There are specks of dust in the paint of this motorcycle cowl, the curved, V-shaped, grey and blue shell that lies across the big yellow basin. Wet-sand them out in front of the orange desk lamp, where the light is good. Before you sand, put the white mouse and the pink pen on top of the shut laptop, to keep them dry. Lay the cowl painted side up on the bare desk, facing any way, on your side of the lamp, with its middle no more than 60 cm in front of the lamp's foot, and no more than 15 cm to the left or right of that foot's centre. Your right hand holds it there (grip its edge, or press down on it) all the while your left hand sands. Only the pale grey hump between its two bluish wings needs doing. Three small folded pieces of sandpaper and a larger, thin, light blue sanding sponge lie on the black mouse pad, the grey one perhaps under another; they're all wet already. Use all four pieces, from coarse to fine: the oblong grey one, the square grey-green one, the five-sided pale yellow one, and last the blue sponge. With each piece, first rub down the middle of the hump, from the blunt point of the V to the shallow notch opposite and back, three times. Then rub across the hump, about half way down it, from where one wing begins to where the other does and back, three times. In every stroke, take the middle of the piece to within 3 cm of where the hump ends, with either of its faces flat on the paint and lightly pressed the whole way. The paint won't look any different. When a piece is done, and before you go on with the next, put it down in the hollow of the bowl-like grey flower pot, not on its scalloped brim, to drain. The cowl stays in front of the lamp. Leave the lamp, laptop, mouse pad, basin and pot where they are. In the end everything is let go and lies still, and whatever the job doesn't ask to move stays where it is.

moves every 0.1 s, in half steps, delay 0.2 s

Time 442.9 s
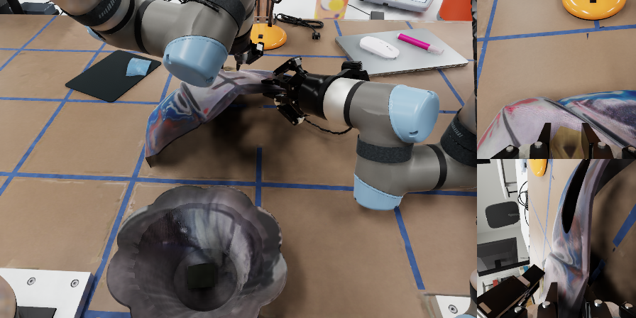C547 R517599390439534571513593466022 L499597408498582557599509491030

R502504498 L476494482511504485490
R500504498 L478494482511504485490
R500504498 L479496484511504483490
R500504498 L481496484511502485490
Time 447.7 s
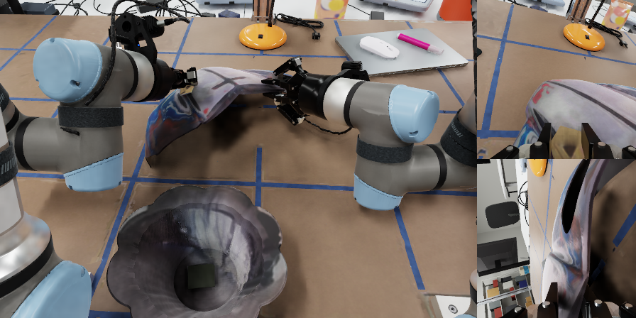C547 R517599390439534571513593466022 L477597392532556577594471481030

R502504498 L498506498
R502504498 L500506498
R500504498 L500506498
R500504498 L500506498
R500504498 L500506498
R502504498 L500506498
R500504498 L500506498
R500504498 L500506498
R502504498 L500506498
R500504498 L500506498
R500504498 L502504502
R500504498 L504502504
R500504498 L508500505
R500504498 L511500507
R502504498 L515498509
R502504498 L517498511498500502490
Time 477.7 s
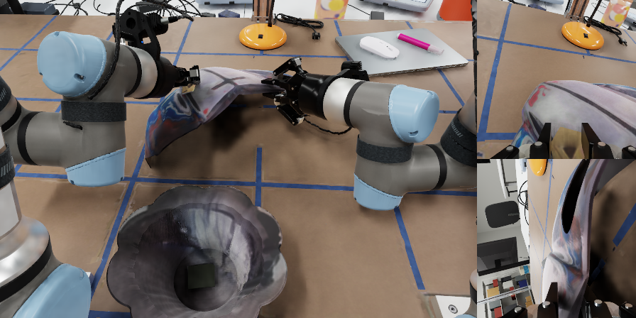C547 R517599390439534571513593466022 L478597393532557576594473481030

R502504500 L491506493
R502504500 L494506495
R502504500 L496504496
R502504500 L496504496
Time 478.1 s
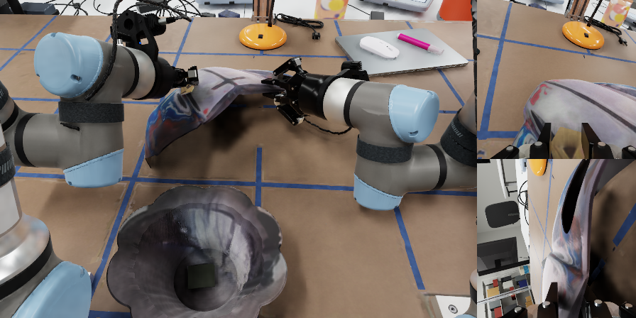C547 R517599390439534571513593466022 L477597393532557576594472481030

R502504500 L498504498
R502504500 L498504498
R502504500 L498504498
R502504500 L498504498
R502504500 L498504498
R502504500
R502504500
R502504500
R502504500
R502504500 L502500500
R502504500 L504498502
R502504500 L508498505
R502504500 L511496507
R502504500 L513496509500500502490
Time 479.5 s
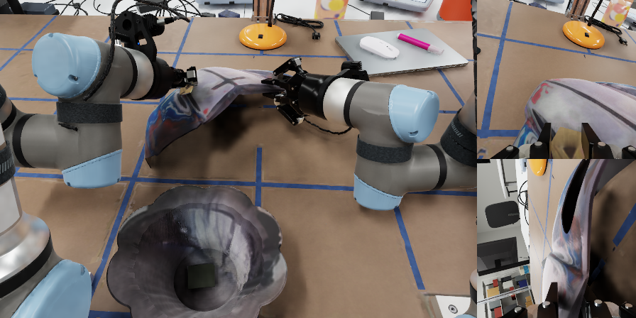C547 R517599390439534571513593466022 L477597392532557575594472481030

R502504500 L515496509
R502504500 L519494512
R502504500 L521494512500500504490
R502504500 L521496510
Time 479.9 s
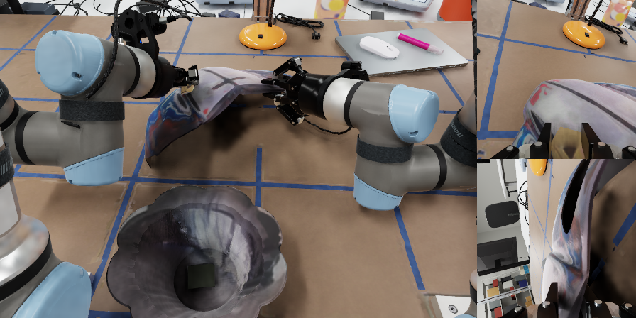C547 R517599390439534571513593466022 L478597393532557575594472481030

R502504500 L519498510
R502504500 L519498510
R502504500 L517498511498500504490
R502504500 L521498512
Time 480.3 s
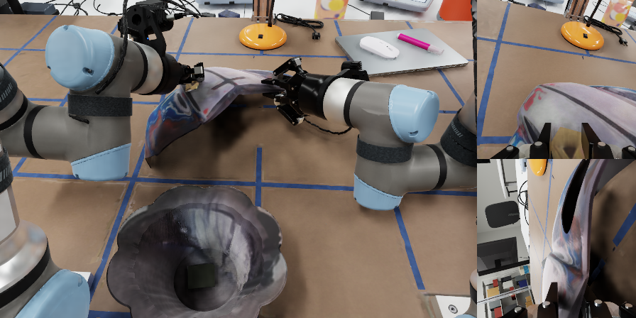C547 R517599390439534571513593466022 L480597394531558576595473481030

R502504500 L521498510
R502504500 L521498510498500504490
R502504500 L525498512
R502504500 L523498512497500506490
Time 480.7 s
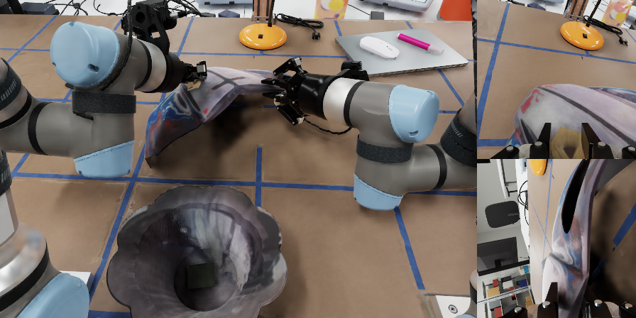C547 R517599390439534571513593466022 L481596395531558575595474482030

R502504500 L525498512497498506490
R502504500 L527496516497498506490
R502504500 L529498514497500506490
R502504500 L525500512497500506490
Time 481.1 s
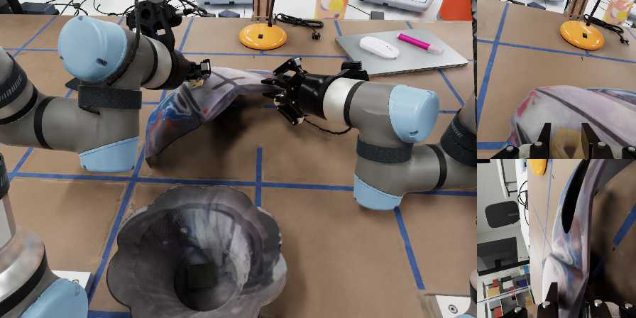C547 R517599390439534571513593466022 L483596396529559575595476482030

R502504500 L521500510497500506490
R502504500 L521500510495500506490
R502504500 L519500508495500506490
R502504500 L519500510493500509490
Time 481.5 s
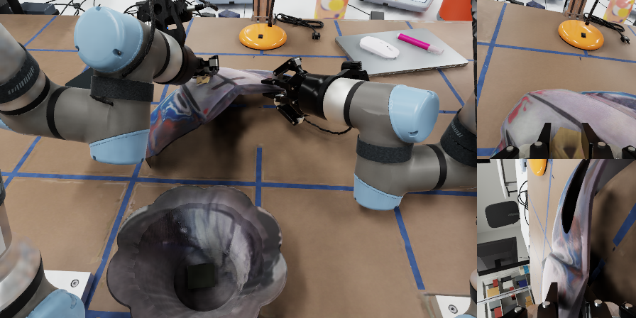C547 R517599390439534571513593466022 L485595398527561575596478483030

R502504500 L523498512491498511490
R502504500 L523498512489498513490
R502504500 L523498512489498513490
R502504500 L521498510489498515490
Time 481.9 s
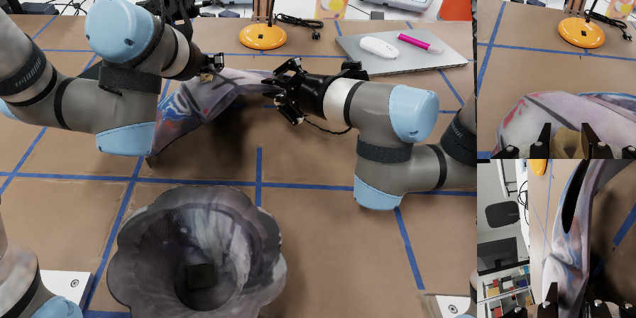C547 R517599390439534571513593466022 L487595400525563573597480484030

R502504500 L523498512487498517490
R502504500 L523500510487498517490
R502504500 L521500510487498517490
R502504500 L519500510489498515490
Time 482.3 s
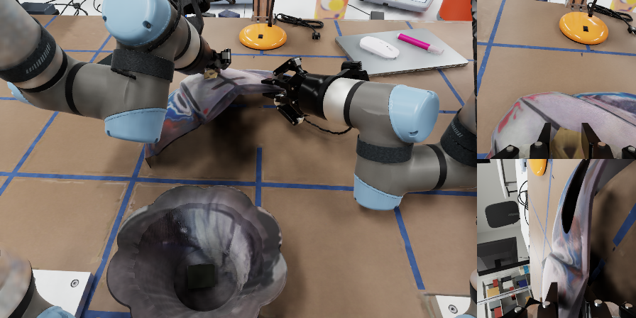C547 R517599390439534571513593466022 L489595401521568571598485486030

R502504500 L519500510489498515490
R502504500 L517500511489498515490
R502504500 L517500511489498515490
R502504500 L517502511489498517490
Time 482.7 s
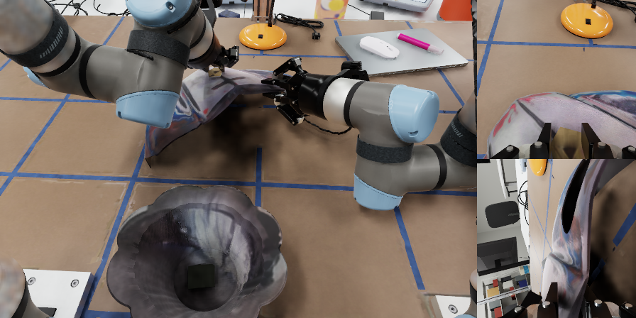C547 R517599390439534571513593466022 L492595402515572568599491487030

R502504500 L517502511489498517490
R502504500 L519504510487498517490
R502504500 L519504512487498517490
R502504500 L521508514487498517490
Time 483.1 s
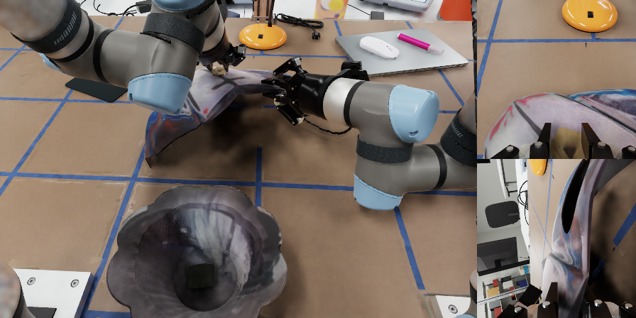C547 R517599390439534571513593466022 L494595404510576564599497489030

R502504500 L521510514487498515490
R502504500 L519510512491498513490
R502504500 L519510512491498511490
R502504500 L519510512493498511490
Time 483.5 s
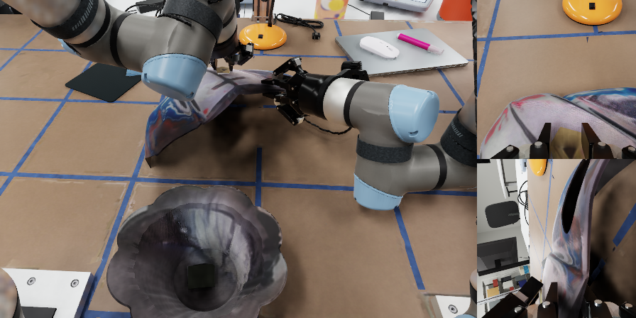C547 R517599390439534571513593466022 L496596405504580560599503489030

R502504500 L519510512491498511490
R502504500 L515508509493498509490
R502504500 L513508507495498508490
R502504500 L513508507495498506490
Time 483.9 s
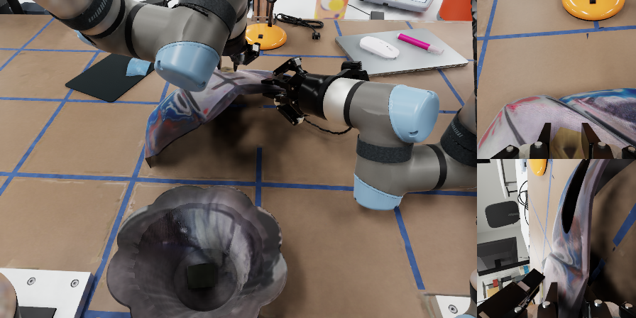C547 R517599390439534571513593466022 L498597407500582557599507490030

R502504500 L511506507495500506490
R502504500 L511508507495500506490
R502504500 L510506505495500506490
R502504500 L508506505495500506490
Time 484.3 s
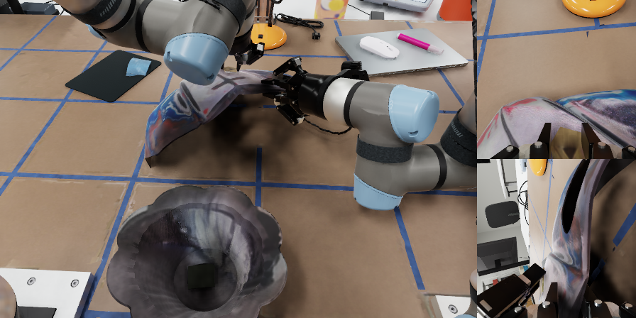C547 R517599390439534571513593466022 L499598408497583555599510491030

R502504500 L508508505494500504490
R502504500 L508508505496498504490
R502504500 L508508505
R502504500 L508508503496498504490
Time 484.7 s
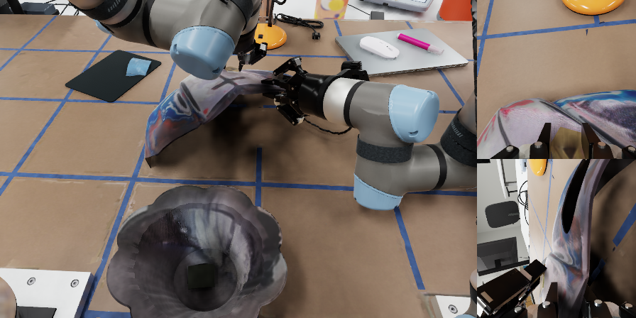C547 R517599390439534571513593466022 L500598409495584554599512491030

R502504500 L508508503
R502504500 L508508503496500504490
R502504500 L508508503
R502504500 L506506501
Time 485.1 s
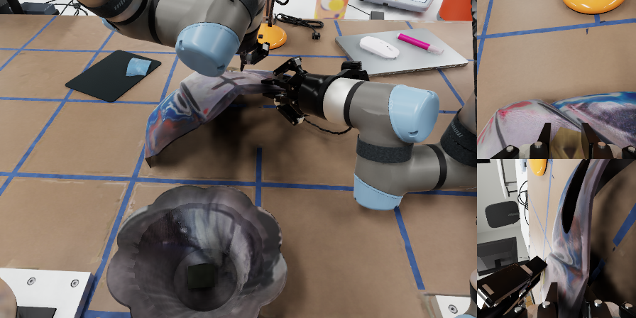C547 R517599390439534571513593466022 L501599409493585553599514492030

R502504500 L506506501496500504490
R502504500 L506506501
R502504500 L506506501
R502504500 L506506503496500504490
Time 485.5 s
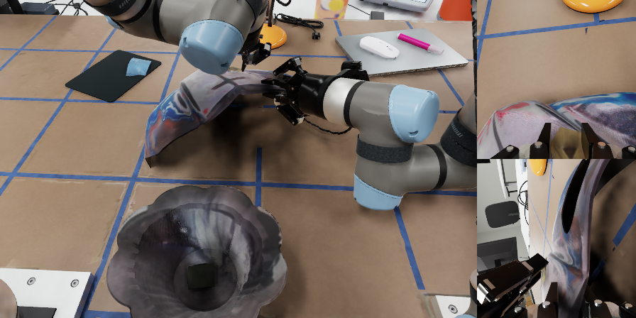C547 R517599390439534571513593466022 L502599410492585552599515491030

R502504500 L506506501
R502504500 L504506502
R502504500 L504504500
R502504500 L502504500
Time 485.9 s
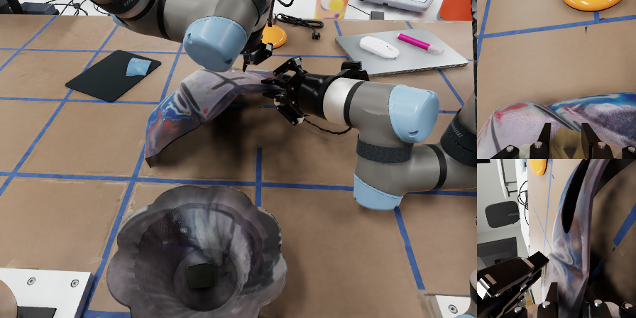C547 R517599390439534571513593466022 L503599410490585551598516491030

R502504500
R502504500
R502504500
R502504500
R502504500
R502504500
R502504500
R502504500
R502504500
R502504500 L498502496500500498490
R502504500 L493500493502500496490
R502504500 L489496489503502494490
R502504500 L483494485507502491490
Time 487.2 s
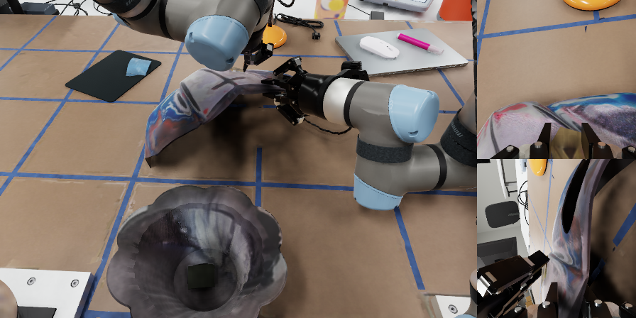C547 R517599390439534571513593466022 L503600410490586551598516491030

R502504500 L481494486507502491490
R502504500 L479494484507502491490
R502504500 L476492482509502489490
R502504500 L481494486507502491490
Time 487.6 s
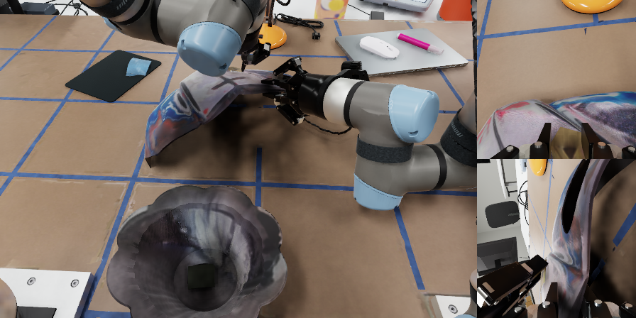C547 R517599390439534571513593466022 L502599409493584553599513491030

R502504500 L479494484507502489490
R502504500 L479494484509502489490
R502504500 L481496486507502489490
R502504500 L481496484509502489490
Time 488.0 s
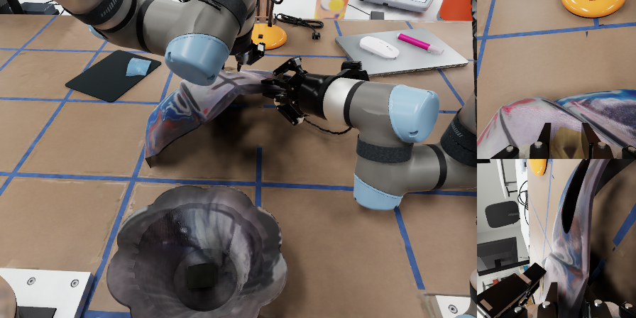C547 R517599390439534571513593466022 L499598408497583556599509491030

R502504500 L479494484509504487490
R502504500 L483496487507502489490
R502504500 L481496486507502489490
R502504500 L481496486509502489490
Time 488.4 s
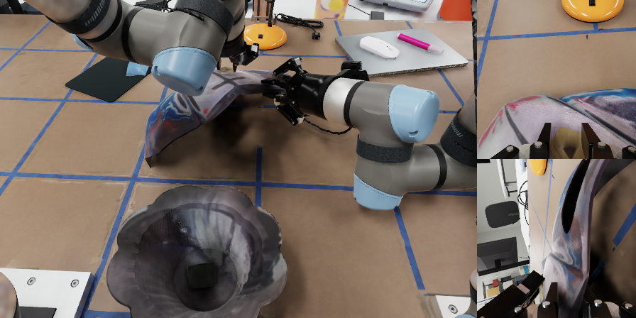C547 R517599390439534571513593466022 L497597406502580559599505490030

R502504500 L481496486509502487490
R502504500 L479496486511504485490
R502504500 L481498486511504485490
R502504500 L481498486511504485490
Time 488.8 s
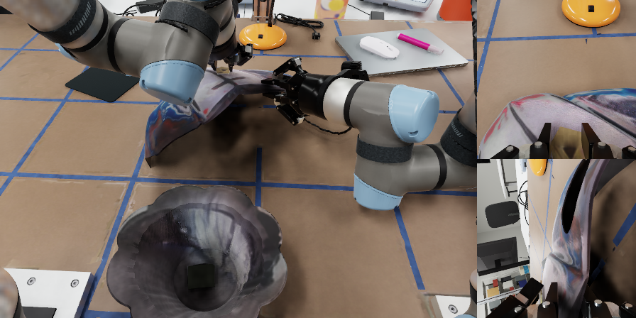C547 R517599390439534571513593466022 L495596405507578562599500489030

R502504500 L481498486511502485490
R502504500 L481500486511502485490
R502504500 L479500484511502483490
R502504500 L479500484511504483490
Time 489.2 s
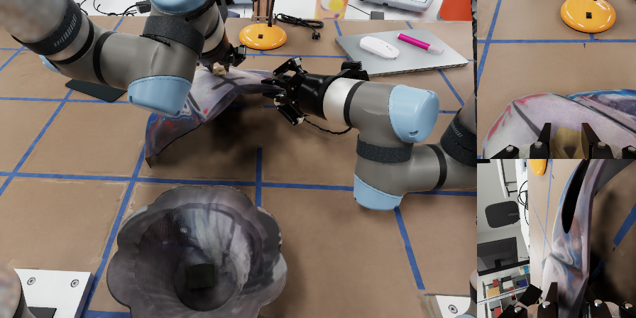C547 R517599390439534571513593466022 L493595403512575565599495488030

R502504500 L481502486511504485490
R502504500 L481504486511504485490
R502504500 L481504486511502485490
R502504500 L481504486511502485490
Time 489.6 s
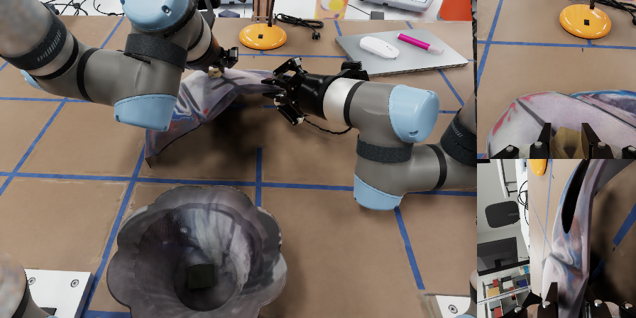C547 R517599390439534571513593466022 L491595402518570569598488486030

R502504500 L481506486509502487490
R502504500 L479508484509502487490
R502504500 L477510484507502487490
R502504500 L474510482507502487490
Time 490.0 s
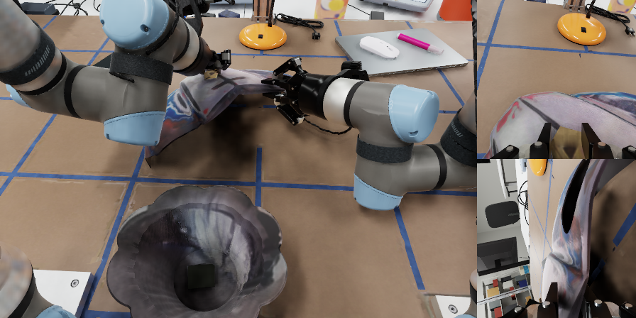C547 R517599390439534571513593466022 L489595400523565572597483485030

R502504500 L474510482507502489490
R502504500 L472510480505502490490
R502504500 L477508484503502494490
R502504500 L477508484503502494490
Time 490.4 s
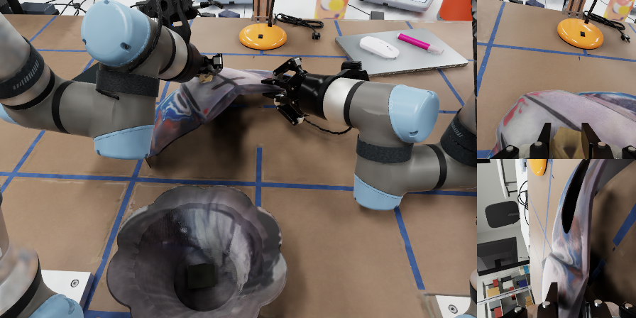C547 R517599390439534571513593466022 L486595399527561574596478483030

R502504500 L479508484
R502504500 L479508484502500496490
R502504500 L479508484
R502504500 L481508486502500496490
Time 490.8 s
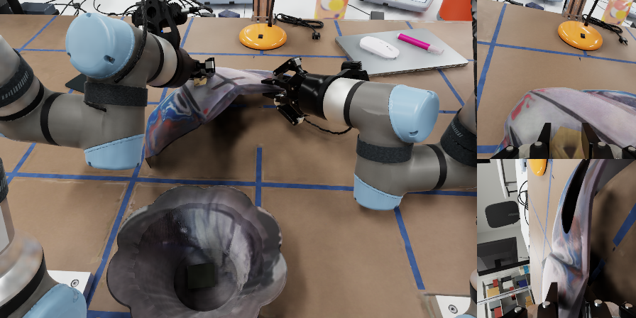C547 R517599390439534571513593466022 L484596397529559575595476482030

R502504500 L481508488
R502504500 L483508487
R502504500 L485508489
R502504500 L485508489500500498490
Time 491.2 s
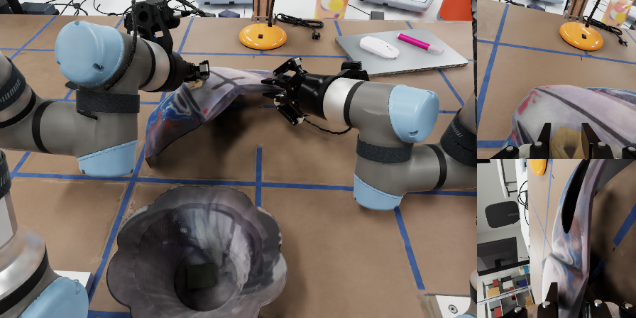C547 R517599390439534571513593466022 L481596395530558576595474482030

R502504500 L487508489
R502504500 L487508491
R502504500 L489508491
R502504500 L489508493498502498490
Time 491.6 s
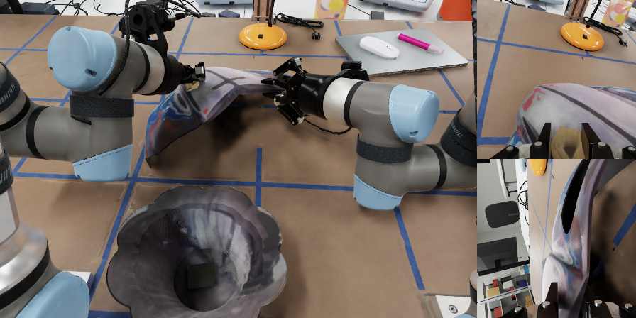C547 R517599390439534571513593466022 L480596394531557576595474482030

R502504500 L491508493
R502504500 L491508493
R502504500 L491506493
R502504500 L491506493
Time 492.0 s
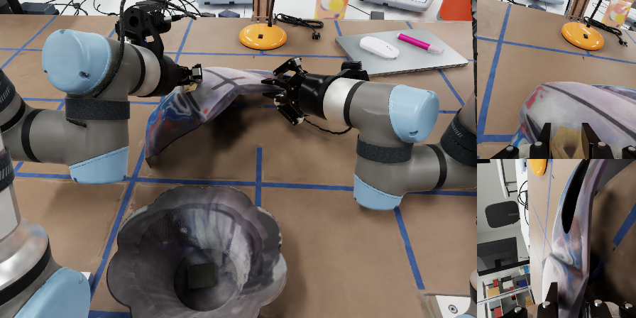C547 R517599390439534571513593466022 L479597394532557576594473481031

R502504500 L491506493
R502504500 L494506495
R502504500 L494506495
R502504500 L494506495
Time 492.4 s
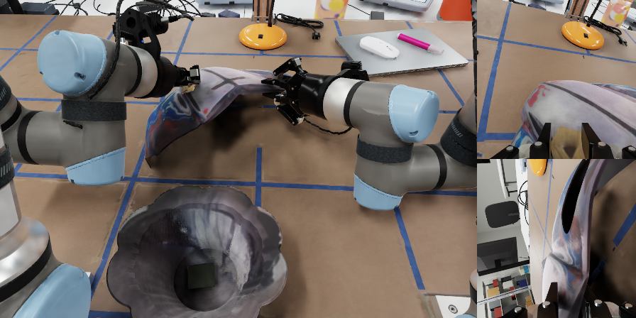C547 R517599390439534571513593466022 L478597393532557576594472481031

R502504500 L494506495
R502504500 L492506495
R502504500 L494506495
R502504500 L496504494
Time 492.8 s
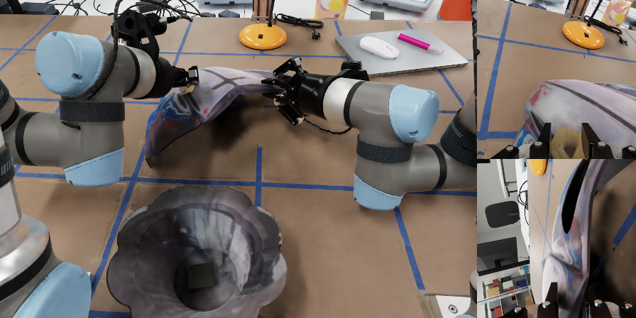C547 R517599390439534571513593466022 L477597393532557576594472481031

R502504500 L496504496
R502504500 L498504496
R502504500 L498504498
R502504500 L498504498
R502504500 L498504498
R502504500
R502504500
R502504500 L498502498
R502504500
R502504500
R502504500
R502504500 L502500500
R502504500 L504498502
R502504500 L508498505502500498490
R502504500 L511496507504500496490
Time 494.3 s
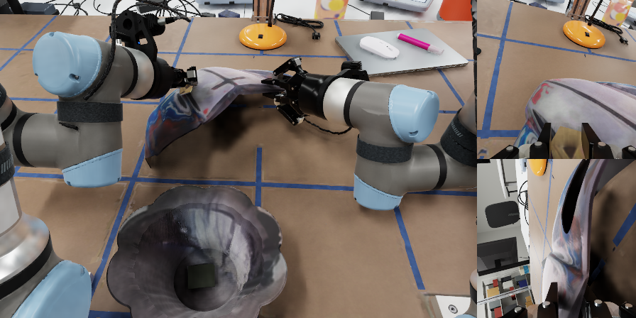C547 R517599390439534571513593466022 L477597392532557575594472481031

R502504500 L515494509504500496490
R502504500 L515496509504500496490
R502504500 L517498509
R502504500 L517500509
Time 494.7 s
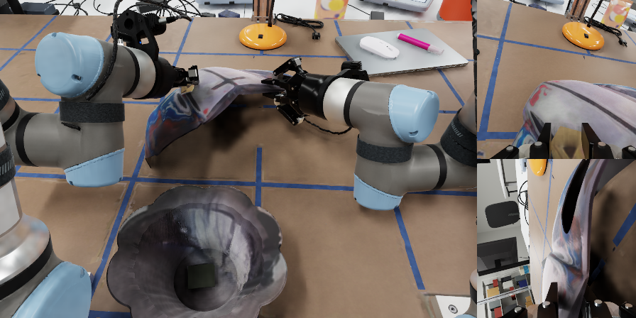C547 R517599390439534571513593466022 L478597393533556576594471481030

R502504500 L517500511
R502504500 L519502510
R502504500 L519502510500500502490
R502504500 L519502508
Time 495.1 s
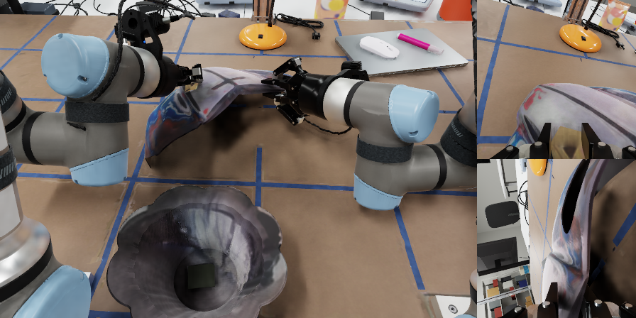C547 R517599390439534571513593466022 L480597394533555576594471481030

R502504500 L519502508
R502504500 L523500512498500504490
R502504500 L523500512
R502504500 L525500512496500504490
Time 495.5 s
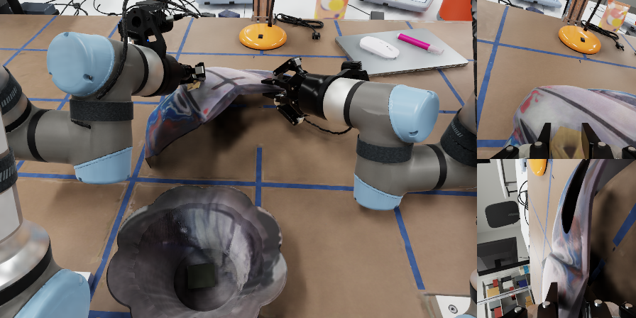C547 R517599390439534571513593466022 L481596395533555577594471481030

R502504500 L525502512496500504490
R502504500 L523500510497500506490
R502504500 L525500512497500506490
R502504500 L525500510497500506490
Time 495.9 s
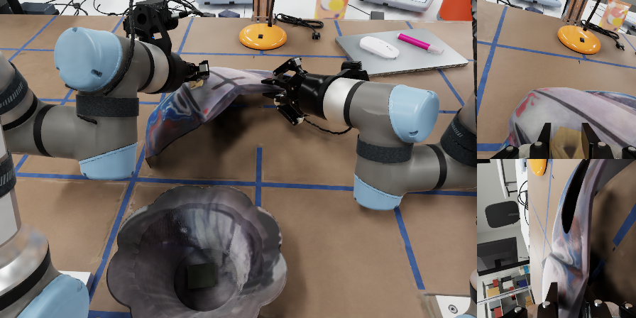C547 R517599390439534571513593466022 L482596396532556577594472481030

R502504500 L523500510495500506490
R502504500 L527500512495500508490
R502504500 L525498512495500508490
R502504500 L525500512493500509490
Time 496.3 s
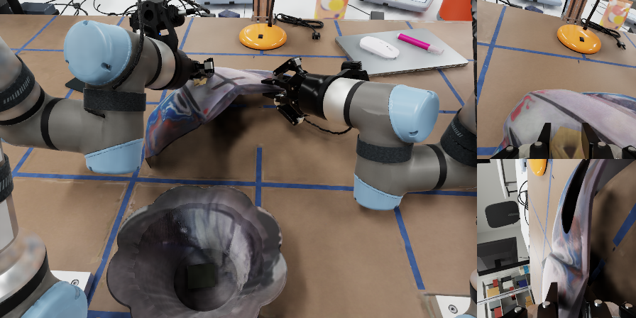C547 R517599390439534571513593466022 L484596398530557576595474482030

R502504500 L527500514493498511490
R502504500 L527500512493500509490
R502504500 L521500508493500509490
R502504500 L521500508493500509490
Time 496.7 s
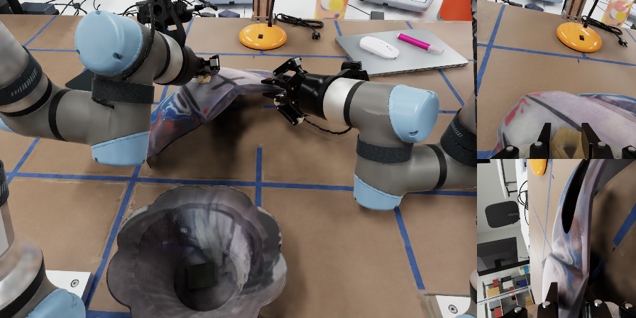C547 R517599390439534571513593466022 L486595399528559575596476483030

R502504500 L523500510491498511490
R502504500 L523502508493498511490
R502504500 L519502506493500509490
R502504500 L516502505493500509490
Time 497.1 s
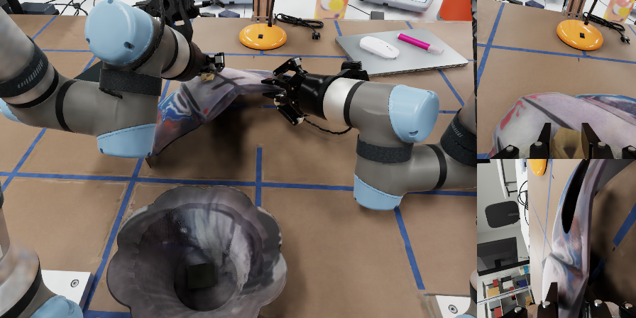C547 R517599390439534571513593466022 L488595400526562574596479484030

R502504500 L519502506493500511490
R502504500 L517502507493500511490
R502504500 L514502505493500511490
R502504500 L512502505493498509490
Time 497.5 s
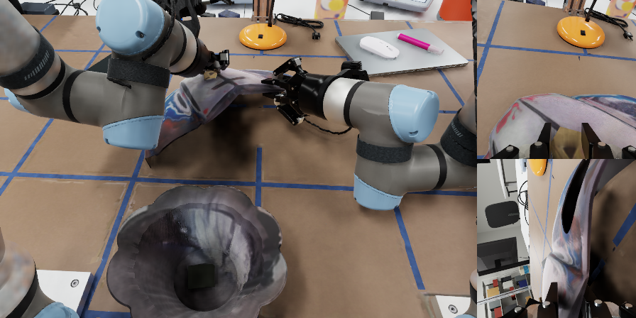C547 R517599390439534571513593466022 L489595401524565573597481485030

R502504500 L510502505493498509490
R502504500 L510500505493498509490
R502504500 L510500505493498509490
R502504500 L513500507491498511490
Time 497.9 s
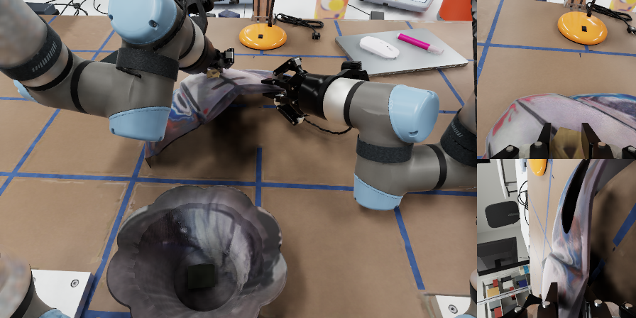C547 R517599390439534571513593466022 L491595402521567571598485486030

R502504500 L513500507491498511490
R502504500 L512500505493500511490
R502504500 L512500505493500509490
R502504500 L510502505493500509490
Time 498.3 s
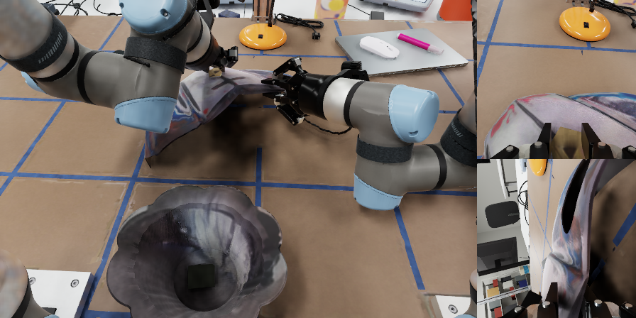C547 R517599390439534571513593466022 L492595403518570569598488487030

R502504498 L510502505493500509490
R502504498 L510502505493500509490
R502504500 L510502505493498509490
R502504500 L510502505493498509490
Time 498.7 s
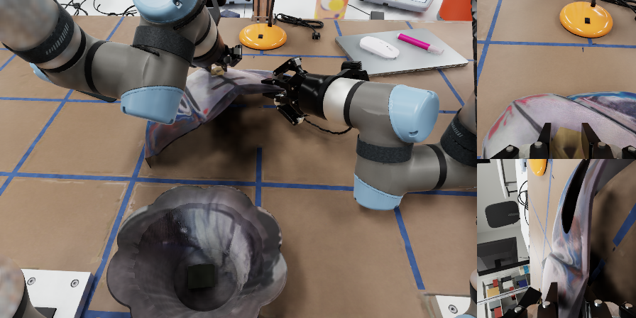C547 R517599390439534571513593466022 L493595403515573567599491488030

R502504500 L510502505493498509490
R502504500 L512502505493498509490
R502504500 L513502507493500511490
R502504500 L513502507493500511490
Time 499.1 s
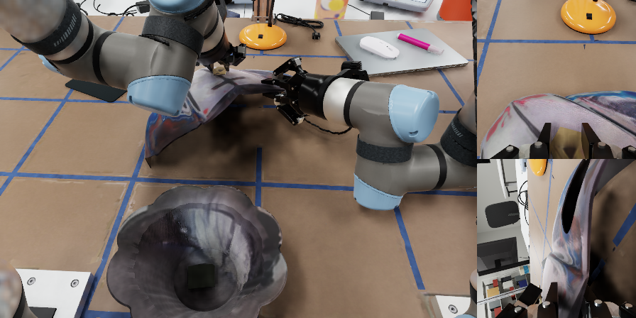C547 R517599390439534571513593466022 L494595404512575565599494489030

R502504500 L513504509493500511490
R502504500 L513506509495498510490
R502504500 L515508509493498509490
R502504500 L515508511493498509490
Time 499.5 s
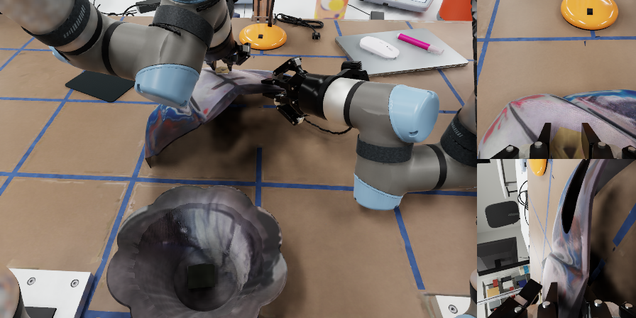C547 R517599390439534571513593466022 L495596405508578562599498489030

R502504500 L517510511493498509490
R502504500 L517510511493498511490
R502504500 L517510511493498511490
R502504500 L517512511493498511490
